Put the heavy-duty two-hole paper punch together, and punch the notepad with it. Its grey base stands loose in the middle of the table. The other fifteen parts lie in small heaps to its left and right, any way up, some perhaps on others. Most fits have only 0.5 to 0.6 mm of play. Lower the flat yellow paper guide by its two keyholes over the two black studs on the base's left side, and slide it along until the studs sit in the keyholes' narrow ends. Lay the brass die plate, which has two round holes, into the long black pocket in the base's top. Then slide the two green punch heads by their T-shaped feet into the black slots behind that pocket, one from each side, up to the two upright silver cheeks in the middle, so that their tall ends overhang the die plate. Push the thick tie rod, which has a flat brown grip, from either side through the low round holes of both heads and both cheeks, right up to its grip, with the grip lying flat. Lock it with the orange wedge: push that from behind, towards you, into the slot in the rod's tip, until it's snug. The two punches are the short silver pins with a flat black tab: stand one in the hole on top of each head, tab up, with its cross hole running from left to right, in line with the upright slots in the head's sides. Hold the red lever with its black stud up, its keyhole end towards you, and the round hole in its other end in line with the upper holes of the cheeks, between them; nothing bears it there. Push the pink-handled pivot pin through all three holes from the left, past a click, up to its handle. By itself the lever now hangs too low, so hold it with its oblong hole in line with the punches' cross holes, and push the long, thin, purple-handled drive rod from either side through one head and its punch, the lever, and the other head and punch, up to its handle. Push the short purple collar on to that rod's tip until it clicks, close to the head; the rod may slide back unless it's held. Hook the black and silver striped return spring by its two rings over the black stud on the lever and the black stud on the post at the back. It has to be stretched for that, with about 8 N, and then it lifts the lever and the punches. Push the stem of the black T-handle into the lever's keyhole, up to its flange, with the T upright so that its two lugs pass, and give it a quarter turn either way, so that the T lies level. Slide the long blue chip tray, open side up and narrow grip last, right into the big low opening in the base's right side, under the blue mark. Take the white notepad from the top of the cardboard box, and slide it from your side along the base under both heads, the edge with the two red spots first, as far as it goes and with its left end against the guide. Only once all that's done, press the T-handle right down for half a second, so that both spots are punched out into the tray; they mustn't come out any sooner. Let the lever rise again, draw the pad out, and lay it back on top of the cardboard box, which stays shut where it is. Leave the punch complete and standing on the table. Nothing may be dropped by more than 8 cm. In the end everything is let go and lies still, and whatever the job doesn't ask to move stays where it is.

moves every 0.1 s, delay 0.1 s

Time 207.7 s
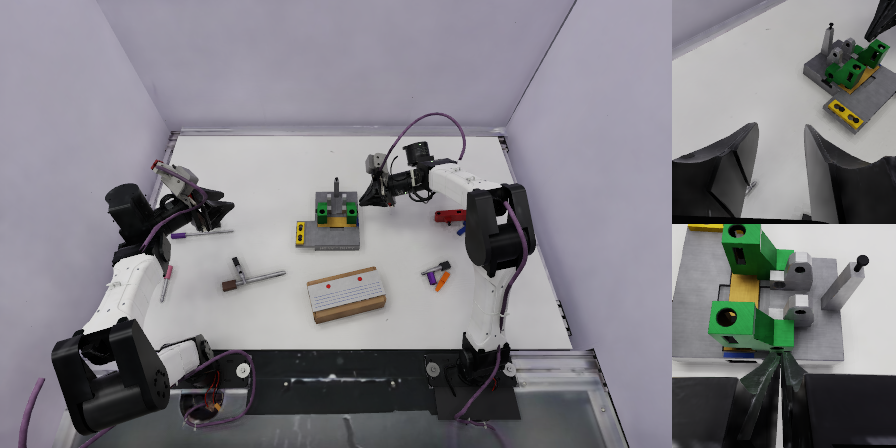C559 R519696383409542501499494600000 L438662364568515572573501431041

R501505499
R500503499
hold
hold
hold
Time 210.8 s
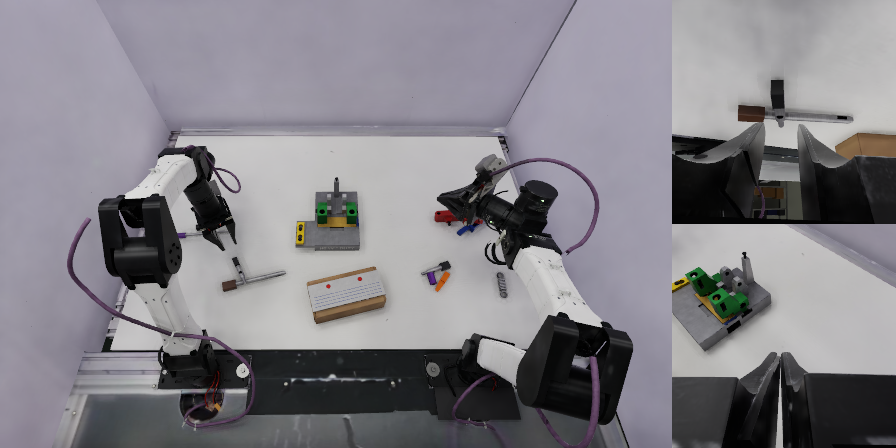C559 R563663366430518569570499571000 L431699352513598482589497546030

L499504489494499501500
L499503488494499501500
L499503486493499501500
L499503486493499501500
L499502488494499500500
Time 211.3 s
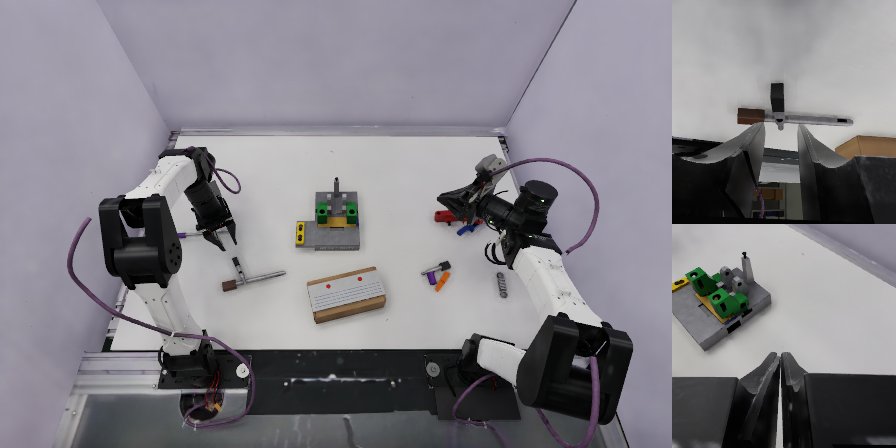C559 R563663366430518569570499571000 L431700352513598482589497546030

L500501491495499500500
L500501494496500500500
L500501496
hold
hold
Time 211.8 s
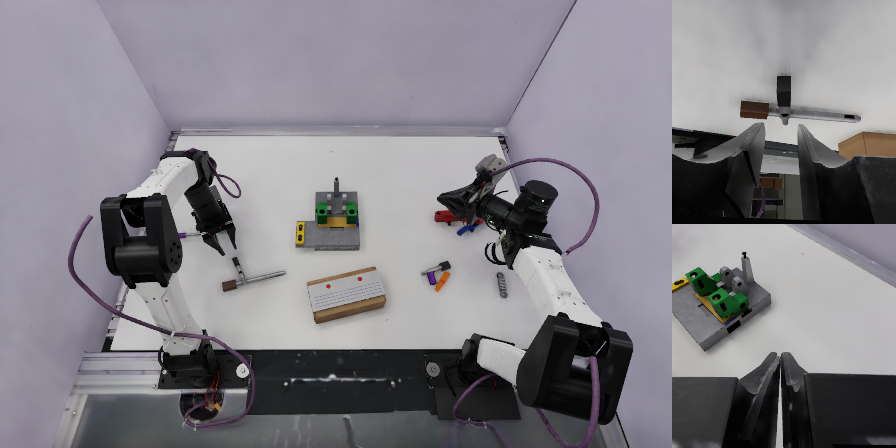C559 R563663366430518569570499571000 L431700349513597477588499547030

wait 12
L504508498500499500500
L507514495499498500500
L509517494498497500500
L508519494
L506518498
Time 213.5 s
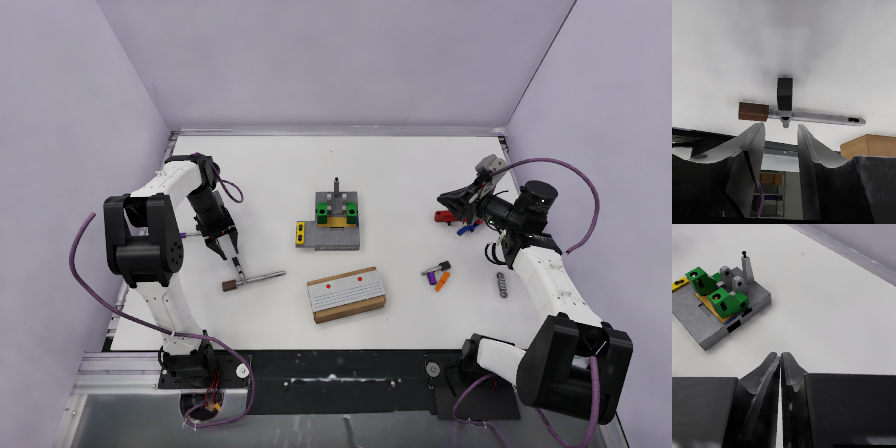C559 R563663366430518569570500571000 L432703347512596475588501547030

L504518498
L504514499
L504513500
L504512500
L504513499
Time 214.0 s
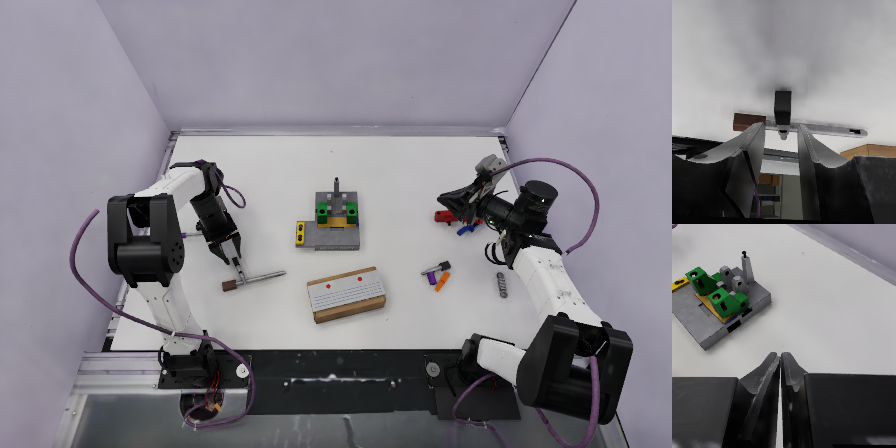C559 R563663366430518569570500571000 L433707345512596475588502548030

L504514498
L504514498
L504511499
L503508500
L503506501
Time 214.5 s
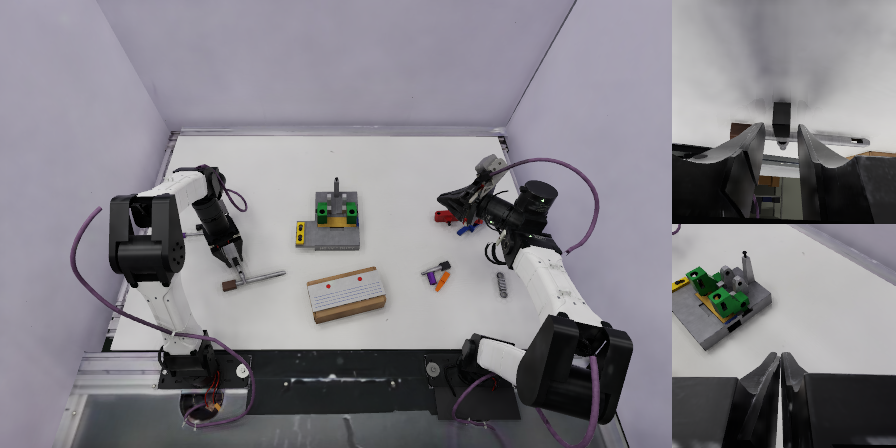C559 R563663366430518569570500571000 L433710345512596475588502548030

L503505500
L502505499
L502504499
L502504499
L502503500
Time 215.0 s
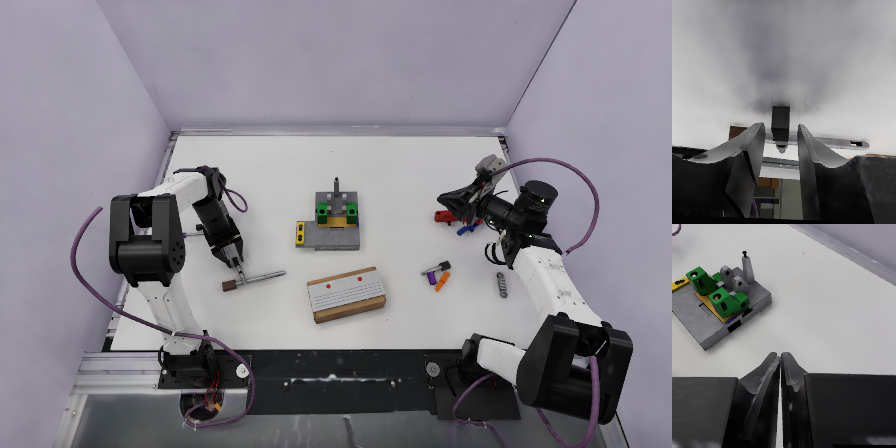C559 R563663366430518569570500571000 L433711345512596475588502548030

L502501500
hold
hold
hold
L500499500500501499470
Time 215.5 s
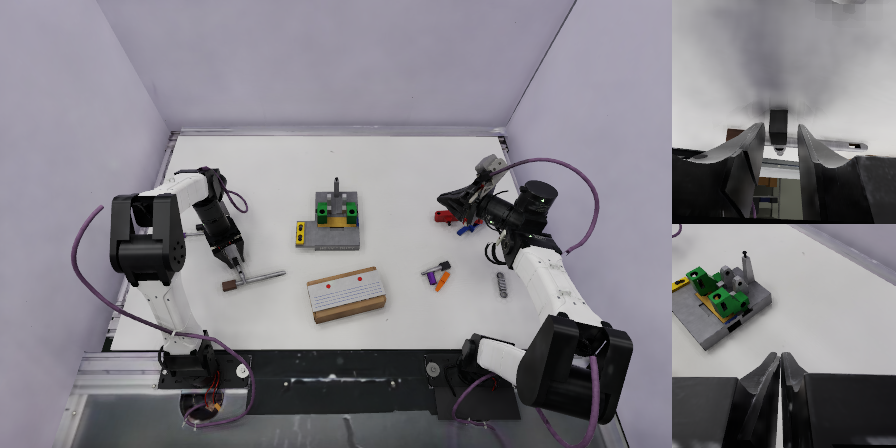C559 R563663366430518569570500571000 L434711345513596475587501549030

L500499500500501500470
L500499500500501500481
L500500500500501500488
L499500500500501500488
L500500500500501500488
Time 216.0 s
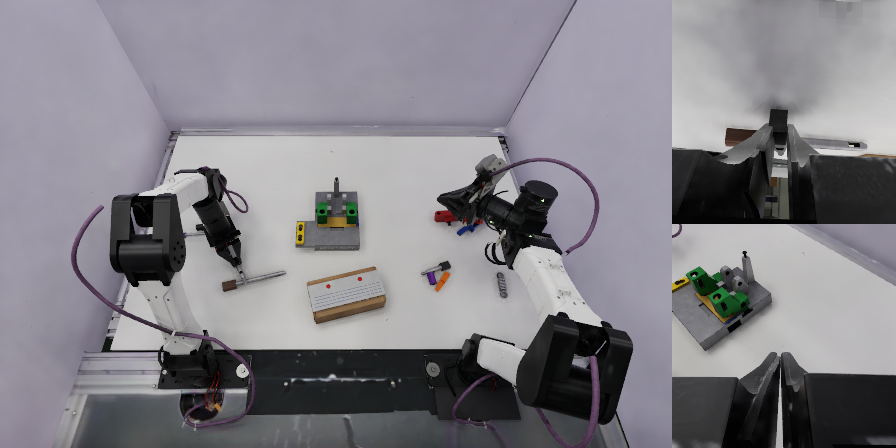C559 R563663366430518569570500571000 L434711345513596475587501549013

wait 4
L499479501502501500490
L499459502504501500490
L507449506509506494490
L515441512516510488490
L528449520525517481490
L537460525531522476490
L542465528535525473490
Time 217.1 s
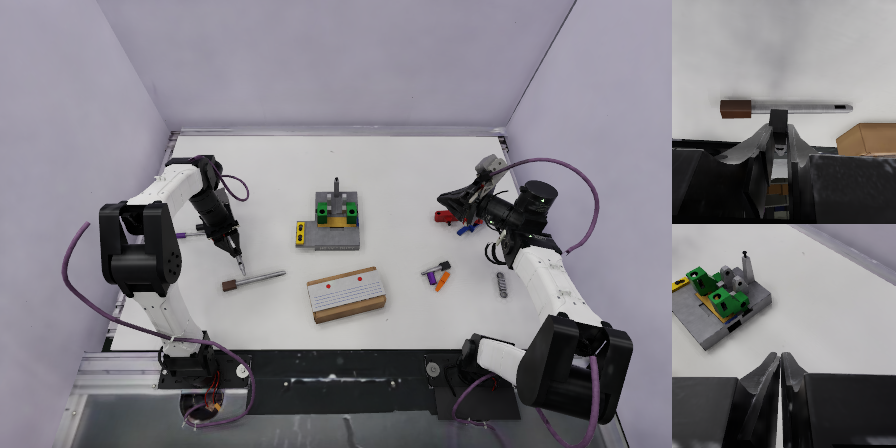C559 R563663366430518569570500571000 L438699347520597485591487540013

L544466532538527473490
L543463531539528473490
L543460532540529474490
L543458530541529475490
L543456529542529476490
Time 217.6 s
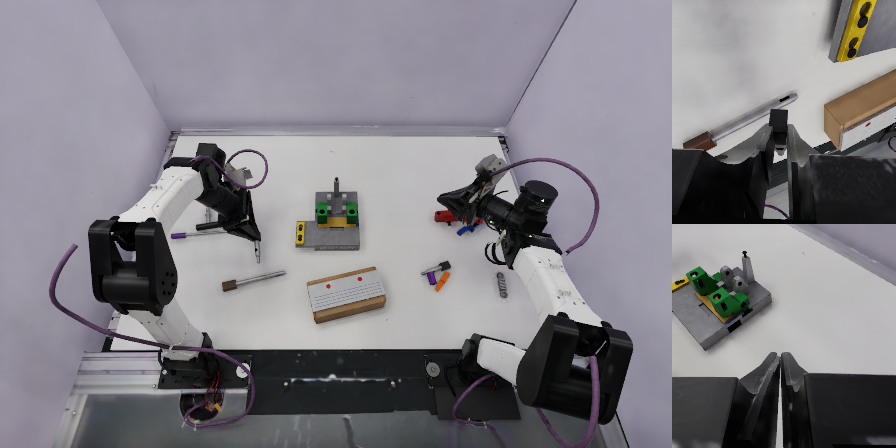C559 R563663366430518569570500571000 L452690355546588508589454501013

L543454527543530476490
L543451527545530477490
L542450526546531477490
L541449523546531478490
L541454523544531478490
